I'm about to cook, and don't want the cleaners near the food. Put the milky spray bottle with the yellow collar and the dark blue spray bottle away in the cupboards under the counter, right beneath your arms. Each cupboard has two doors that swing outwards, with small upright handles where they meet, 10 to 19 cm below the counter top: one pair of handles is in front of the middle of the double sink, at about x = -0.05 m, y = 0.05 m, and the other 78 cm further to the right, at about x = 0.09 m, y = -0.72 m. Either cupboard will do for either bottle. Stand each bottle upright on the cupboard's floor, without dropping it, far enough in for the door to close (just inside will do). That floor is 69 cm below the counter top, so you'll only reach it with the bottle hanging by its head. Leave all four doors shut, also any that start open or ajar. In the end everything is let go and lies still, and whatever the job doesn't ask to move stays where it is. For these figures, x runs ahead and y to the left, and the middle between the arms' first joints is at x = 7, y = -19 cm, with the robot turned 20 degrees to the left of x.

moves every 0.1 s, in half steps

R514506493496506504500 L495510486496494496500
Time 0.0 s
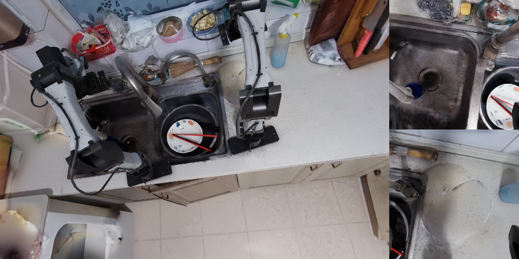C564 R505655407488588546596499527098 L372655368488589545597500526098

R527514487494514506500 L487522473494486492500
R545526474487524511500 L482538451491478486500
R552534463483528515500 L477546435489470479500
R542526462485526517500 L485536439491472480500
R536524456485526519500 L491538439491472478500
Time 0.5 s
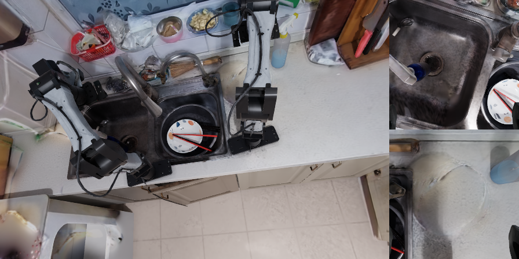C564 R516660404492591541599504510098 L366663359488592536591496541098

R536528452485526521500 L493544436489470475500
R530528455485524519500 L497542440491474478500
R532530452485526521500 L497542438491472476500
R532532452485526521500 L499544438491470476500
R526528455487524521500 L501540442491474478500
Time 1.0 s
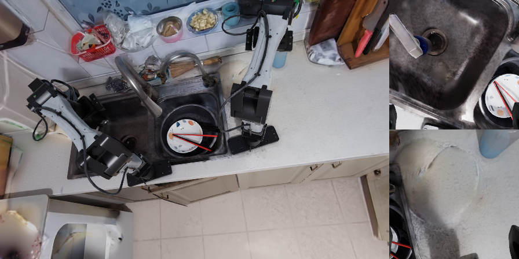C564 R527666397492593534598513488098 L362672347493596527580489559098

R528530453487526521500 L503544440491472478500
R528532451487526521500 L503544438491472476500
R522530455487524521500 L505540442493474478500
R522532453487524521500 L505542440493474478500
R525534451487524521500 L507546438493474476500
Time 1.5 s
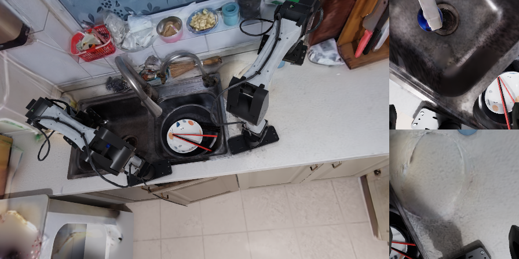C564 R537672390490595530592520467098 L359681335499598520564485576098

R520534455487522521500 L509540444493476478500
R522536453487524521460 L509540444493476478460
R523538451487526523460 L507544442493474478460
R518536455489522523461 L507544444493476478460
R521536451489524523481 L507548440493476478460
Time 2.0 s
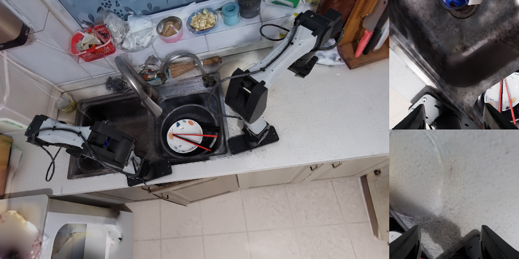C564 R547679381489596525581524447046 L358690323508598516545483588040

R519536449489524525490 L507548438491474480460
R512534453491522524500 L509544440491476480470
R515534447491524526500 L509544436491476480486
R513534443491526526500 L511546432491474480500
R511532448493524526500 L513544437493476480500
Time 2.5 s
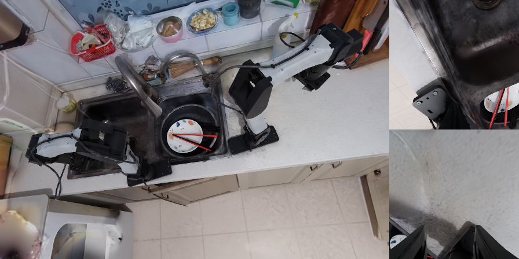C564 R555686370484596522566527430041 L358699310516598514523483596000

R509534442493526526500 L517544435493476480500
R511534438493526526500 L519544433493474480500
R509530442493524524500 L521542439493476480500
R509530438493524526500 L525542437493476478500
R507530434493524526500 L527542437493474478500
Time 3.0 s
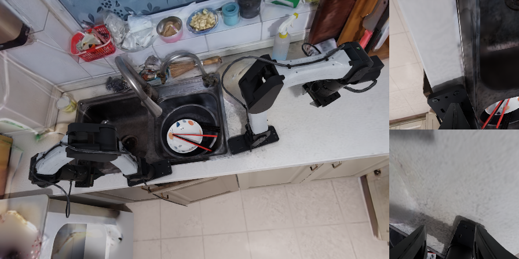C564 R562692358479595522547530417041 L359708298523596514501485599000

R505530434493522526500 L529540439493474480500
R504530428493524526500 L533540440495474480500
R502528428495524526500 L537540440495474480500
R502526428495524524500 L539540442495474478500
R502526426497524524500 L545540446497474478500
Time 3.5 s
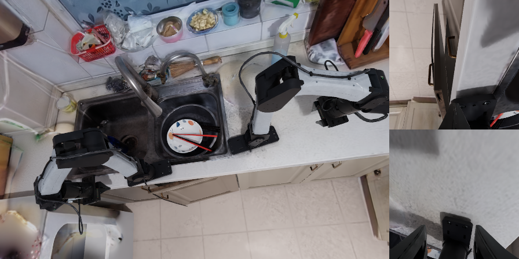C564 R567699343472593524524531408041 L363717285529594516479490597000

R504522426497524522500 L549540450497474478500
R506520424497524522500 L552538453497472478500
R508518422497524520500 L556538459497472478500
R506520422499524520500 L560538463499472478500
R502520422499524520500 L564538467499470478500
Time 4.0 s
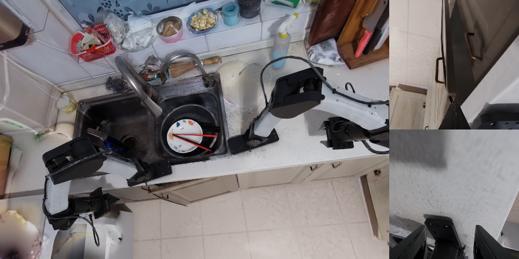C564 R570706326468591528501530404041 L371725275534592520459495591000

R497512448501516516500 L549524480499480482500
R494512452501516516500 L553522487499480480500
R495516446501518518500 L559524489501476480500
R497524432503524520500 L573532488503468476500
R493518450503518518500 L560522495503476480500
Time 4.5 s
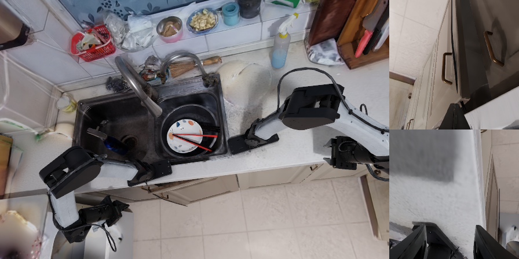C564 R572712313467589532485528405041 L380732270537589525444500583000

R490520453503520520500 L558522497501478480500
R490524453503522522500 L564522499501476480500
R493532444505528524500 L576528500503468478500
R489544441507532528500 L584532502505466476500
R489548447507534528500 L584532502503466476500
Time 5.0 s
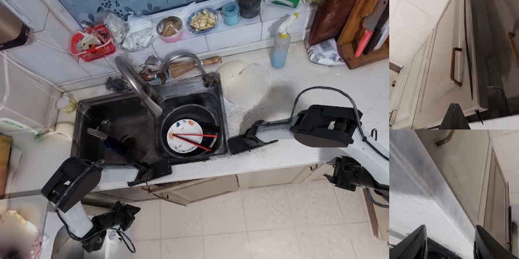C564 R574721300466586537467526409041 L391738267539587531430506571000

R492544460507530526500 L578528504503470476500
R492550470507530528500 L582528508503468476500
R493558476508532530500 L583528512503466476500
R493554484509530528500 L577524516503468478500
R494560496510532531500 L577524524505468478500
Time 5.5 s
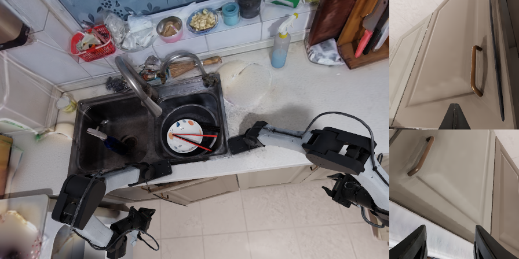C564 R575735291463581545448521418041 L405745266538584539416514552000

R496562506512534533500 L577526526505468478500
R499556512512532531500 L571522530507470480500
R499560528514532533500 L566524537507470480500
R500558542516534533500 L562524543507468480500
R502552544516532531500 L558522547507470480500
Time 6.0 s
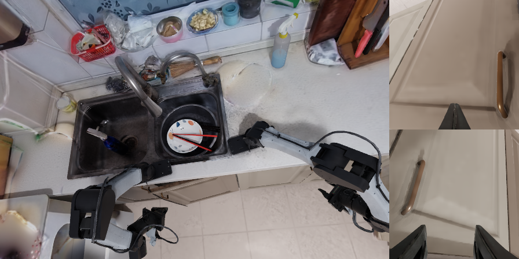C564 R577750292460575554431515429041 L417752269536581547408522532000

R503550558518532533500 L549522555509468480500
R504546572518530535500 L541522560507468482500
R508540581518528535500 L535524564509468482500
R508530586518526535500 L522524579513468485500
R506520584518524533500 L510526589517468487500
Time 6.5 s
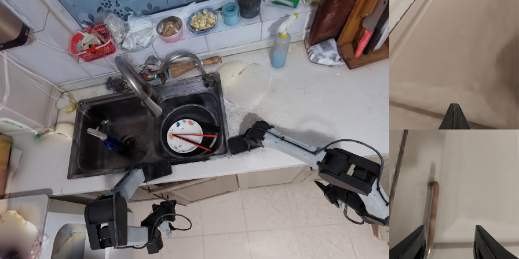C564 R579762300459566562421508439041 L423758277531578554405528514000

R501504562515520527500 L502516572516476491500
R496492542513514521500 L492512576526484495500
R493484526511510517500 L486510581534490502500
R491482520511508515500 L482506585538492506500
R489482521511506515500 L477502589540492508500
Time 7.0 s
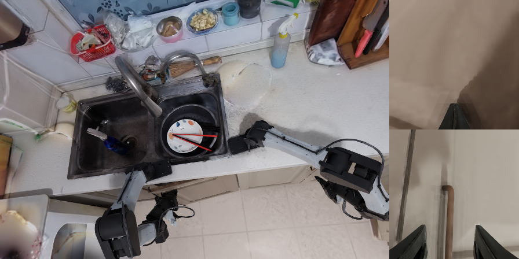C564 R580765306460563566417505445041 L422764290527570566404528509000

R485482521511506515500 L476498587540490510500
R485482521513504515500 L476494583538490510500
R485482521513504515500 L476486575536490510500
R485482521513504515500 L481480551526490505500
R483482521513504515500 L486478535520492503500
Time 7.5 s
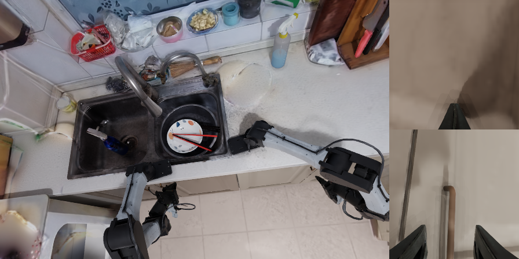C564 R581765305460564566417505445041 L420767299523562575403524510000

R481482523513504515500 L493482512510496501500
R481482523513504515500 L500484494502500500500
R481482523513504515500 L500488468494508500500
R481482521513504515500 L499490440486516499500
R481482521513504515500 L497492436486518501500
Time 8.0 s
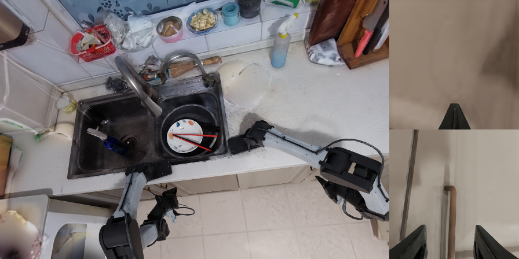C564 R581765306461563566416505445041 L420768291527568568404526511000

R481484521511502515500 L469490448492518506540
R479484521511502517500 L444486467499516510540
R479484521511502517500 L425484476505518514525
R479484521511502517500 L415480488519512517500
R481482519511502515500 L412474502533506518500
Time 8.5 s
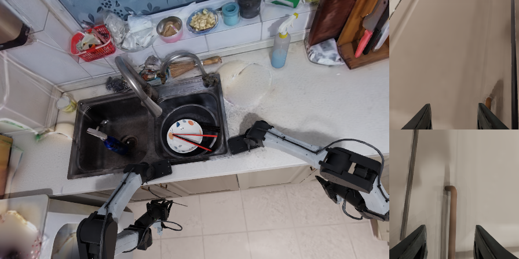C564 R581765306461563567416505446041 L411770279533576557406522525040

R481482519511502515500 L423472514539502514500
R483482517511502513500 L426462538552500511500
R483482515509502512500 L425450554560500509500
R485484515509502512500 L435444557558500507500
R485484515509500512500 L435438563552500503500
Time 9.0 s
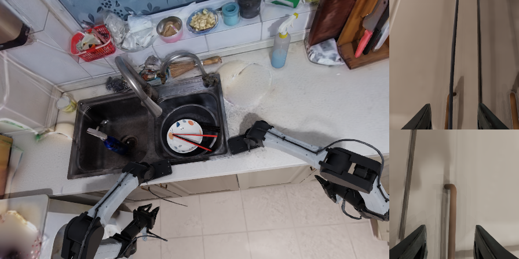C564 R581765306460562567416504446041 L394771273529572563407507535040

R485484515509500512500 L444434571550498497500
R485482513509502510500 L452436576548498492500
R487482513507502510500 L461442568545496490500
R487482513507500510500 L471444563539494488500
R487482511507500510500 L487450551533492488500
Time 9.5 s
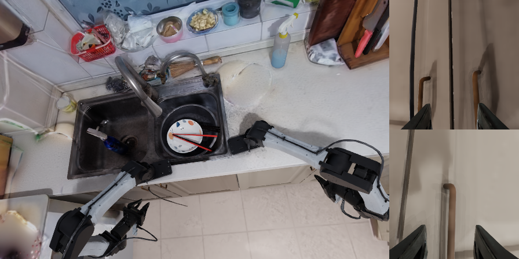C564 R580765307460561568416504446041 L382767278530564571408499540040

R487482511507500510500 L495452552533492486500
R487482511507500510500 L499456552531494484500
R487482511507500510500 L499458554531496484500
R487482511507500510500 L499458554529498483500
R489484511508500508500 L501458550529496483500
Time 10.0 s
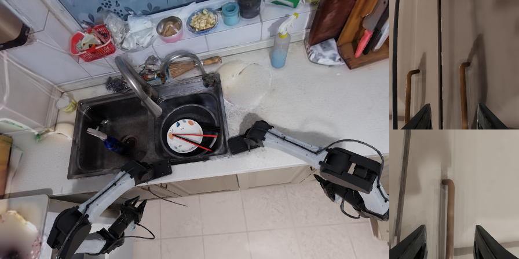C564 R579764307459560569416503446041 L380765281531560574408497540040

R494488508506500506500 L502460548529496483500
R498494506 L504460546527496483500
R500496504 L506460542525496485500
R500498504 L510460537523494485500
L512460535523494485500
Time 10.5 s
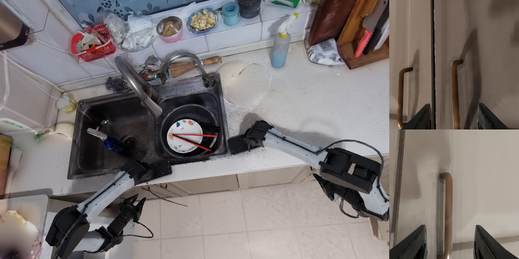C564 R579763308457558570416502446041 L378765284531557576409497540040

L514460533523494485500
L514460533523496485500
L514460533523496485500
L514462533523496485500
L514462533521496485500
L514462533521496485500
L514462533521496485500
L514462531521496485500
L514462533521496485500
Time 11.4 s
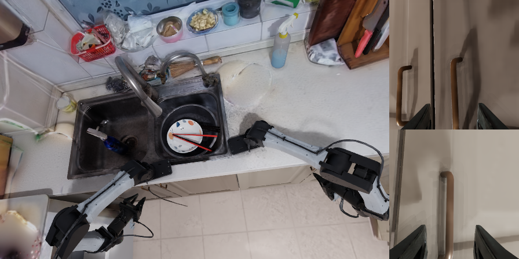C564 R579763308457557570416502447041 L378765284531556576408497540040

L514464531521496485500
L513466529519496487500
L513468527519496487500
L513468527519498487500
L513468527519498487500
L513468525519498487500
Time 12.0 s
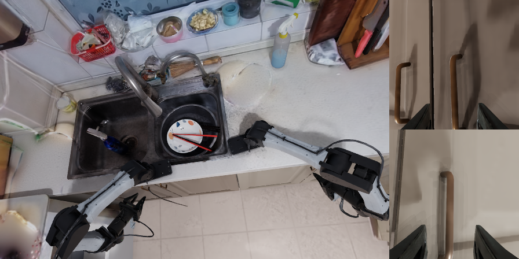C564 R579763308457557570416502447041 L378764285531555577408497539040

L511470525517498489500
L511470523517498489500
L511470523517498489500
L511470523517498489500
L511470523517498489500
L511470523517498489500
L509472520515498489500
L507478516512498491500
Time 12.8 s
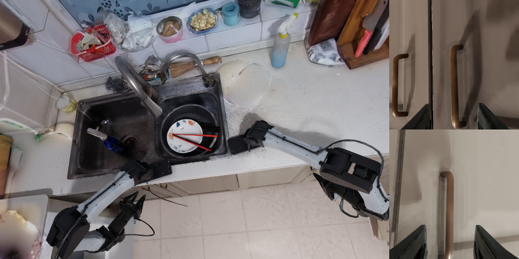C564 R579763308457557570416502447041 L379762287533550580408498539040

L505484510508498494500
L504488506504498496500
L502490504
L502490504
R498504504500500502495 L505496514504500498495
R495506510502500502495 L511502523504500498495
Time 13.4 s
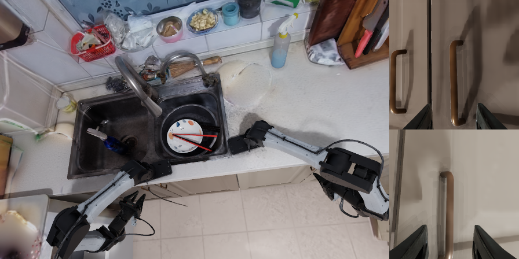C564 R579763308457557570416502447039 L379762287533549581408499538038

R489512521504498504494 L514510533504500498494
R484516531508498506494 L516520541502500498494
R482518533508498508494 L512524535500500500494
R484518529506500506500 L507524524
R489512517 L501520510494500504500
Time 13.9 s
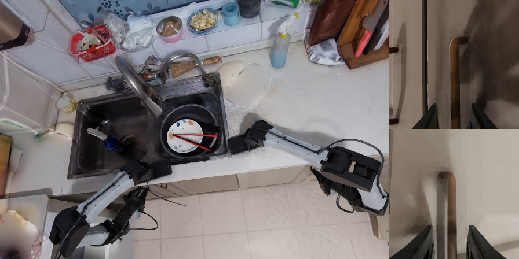C564 R576765313454552571416500445030 L382763294534545582408499539028

R494508508 L498514502494498504500
R500508502500500498495 L498508500496500502495
R500508502500500498495 L498506500498500502495
R500508502498500498494 L500504500498500500494
R500506502498500498494 L500504500498500500494
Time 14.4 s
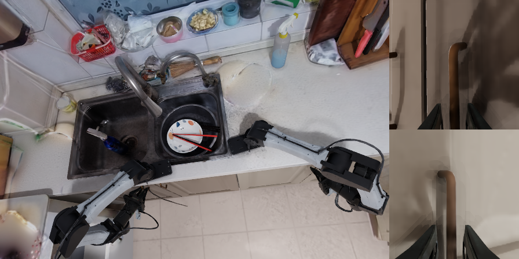C564 R576765314453551572416500445022 L382764294534547582408499538021

R500506500498500498494 L500504500498500500494
R500506500498500498494 L500504500498500502494
R500506500498500498494 L500504500498500502494
R500506500498500498494 L500502500498500500495
R500506500498500498495 L500502502500500500495
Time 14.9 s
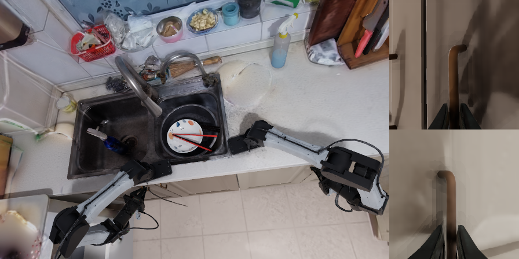C564 R576765314453551572416500445012 L382765294533548581408499538010

R500506500498500498495 L500500502500500500495
R500504500498500498495 L500500502500500500495
R502504502500502498495 L502500502500500500495
R504504502500502498495 L502500502500500500495
R504504502500502498495 L502500502500500500495
R504504502500502498507 L502500502500500500507
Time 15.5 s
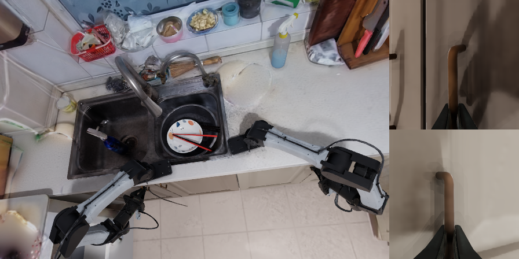C564 R575765314453551572417500445008 L382765294533548582407499538008

R504504500
R504504502
R504504502
R504504502
R504504492498502496500 L501500480496504502500
R505504482496502494500 L502502458492506504500
R504504462492500492500 L500502430486510507500
R505504444489500489500 L499500406482514507500
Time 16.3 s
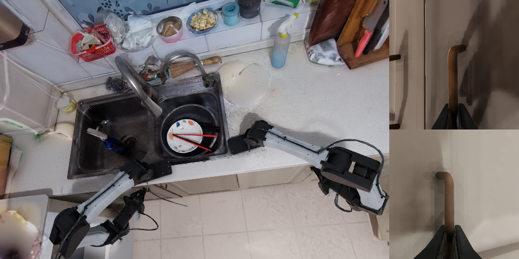C564 R575765313453551572416500445008 L382765292534548581408499539008

R503504432485498487500 L497500394480516509500
R502504416481496487500 L492500385475518513500
R499504408479492485500 L486500381473518515500
R497504404477488485500 L482500379471518515500
R493504404475484485500 L474500377471518515500
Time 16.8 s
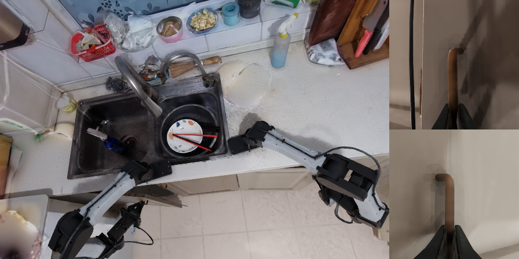C564 R575765303459557571414501449008 L381765276538556574411499546007

R491504403475480487500 L468500374469520516500
R489504405475478487500 L466500376471518517500
R488504415477478489500 L460500378471518519500
R490504427478480491500 L454500380471516519500
R491504437480480491500 L452500387473516519500
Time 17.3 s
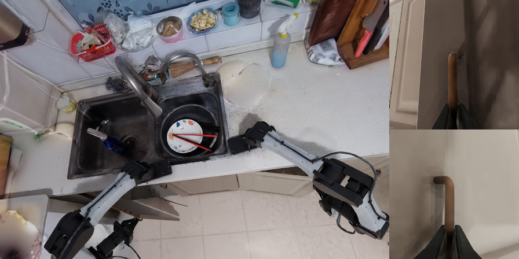C564 R574766293458563565416501446008 L375765257542568561418499557007

R495504448482482493527 L447500395475516517500
R494504454484484493527 L447500403479516517500
R498500460486488495516 L449500409481516515500
R500494468490492495500 L444500413481520515500
R501492472492496496500 L440500413481522515500
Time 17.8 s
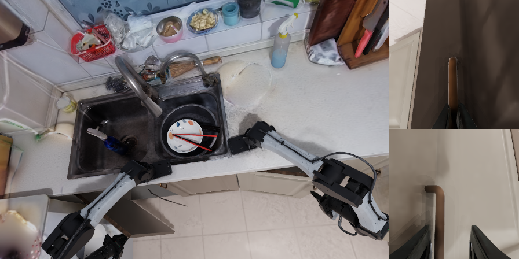C564 R573767290456566560419500441034 L366766240540578549423499564008

R501492474492496496500 L438500415481522515500
R504486464488496495500 L430502416481524519500
R506482454486494495500 L424502416479524521500
R509476446484494493500 L424502420479524521500
R517478441479494487495 L418502422479524523500
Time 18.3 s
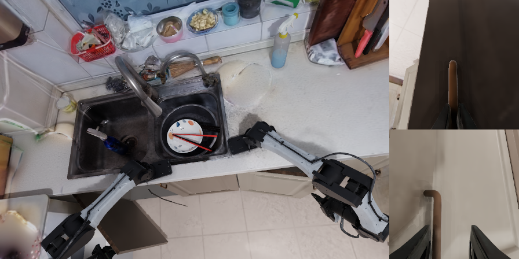C564 R574767287456569557420499440033 L355766227539585536433499574008

R521482441475494483495 L414502424479526525500
R527484441471494481494 L417502432479524525500
R543490444466494468494 L425502442481522523500
R555500449462494460494 L434502451483518521500
R568500459462488452494 L450502463487512515527
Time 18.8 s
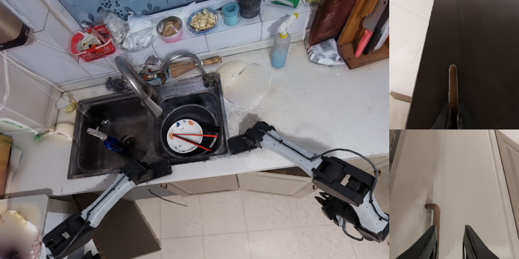C564 R576768283464580548421501439023 L344766218534591525442499581013

R582500464463484448494 L461502472489508513527
R593490481471472448494 L475502481492506510515
R596480495478462451494 L483502481494506508500
R590464507492456460494 L470484468487506511500
R577452518502454470495 L452464456483506517500
